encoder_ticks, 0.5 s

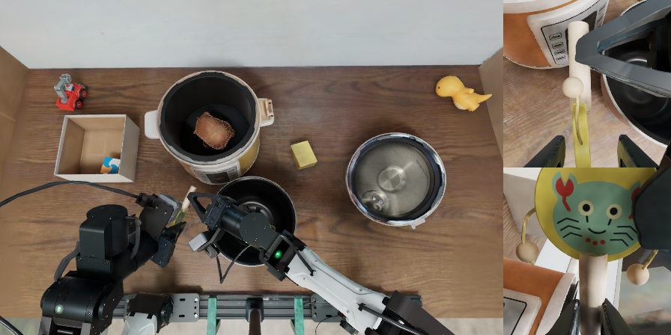R joints 54 90 42 41 -7 -102, 266 136 236, 50 86 -12, -11 20 97, 14. L joints -8 51 59 -65 17 16, 209 172 244, 49 -36 -79, -49 -87 8, 34. Camera 156 0 858, 27 1 -96, 0 -100 -1
2659,3067,2527,2515,1968,887,14,1956,2628,2723,1312,2247,2227,34

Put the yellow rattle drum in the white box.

2659,3067,2527,2515,1968,887,9,1958,2625,2713,1316,2237,2222,14
